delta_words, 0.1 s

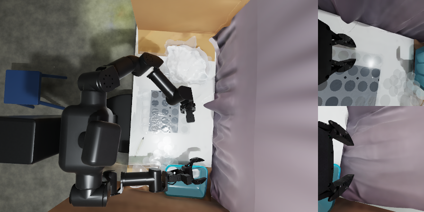R 300 1271 -351, 95 29 11, 11 1 -99, 105. L 205 1399 13, 14 95 -27, -98 11 -15, 46. Camera 1470, 0 100 3, 100 0 0

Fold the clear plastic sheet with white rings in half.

L right 7 down 8 near 3 tipaway 2 cw 3 tipleft 1 close 3
